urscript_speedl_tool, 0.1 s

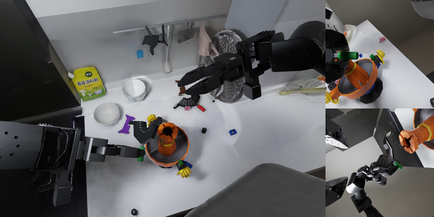R 57 377 324, -90 22 -37, 23 -50 -84, 61. L -68 520 196, 79 59 15, -60 70 39, 17. Camera 766, 0 83 56, 100 0 0

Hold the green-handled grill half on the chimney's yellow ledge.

speedl(in_tool([0.001, -0.001, -0.003, 0.00, 0.00, 0.00]), a=5) # right
rq_move(87) # right
speedl(in_tool([-0.055, -0.029, 0.009, 0.17, -0.05, 0.10]), a=5) # left
rq_move(255) # left
